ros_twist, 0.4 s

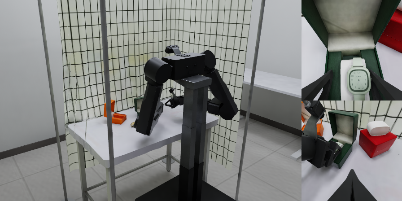R 291 -142 116, 86 31 -40, 34 -94 0, 0. L 389 -28 51, 76 -13 -64, -17 -98 -1, 63. Camera -1073 1159 834, 72 -61 -34, -64 -76 0

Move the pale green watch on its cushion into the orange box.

right_twist: {linear: {x: 0.000, y: 0.000, z: 0.000}, angular: {x: 0.00, y: 0.00, z: 0.00}}
right_gripper: {position: 0.000}
left_twist: {linear: {x: 0.001, y: -0.001, z: 0.002}, angular: {x: -0.01, y: -0.01, z: 0.00}}
left_gripper: {position: 0.048}
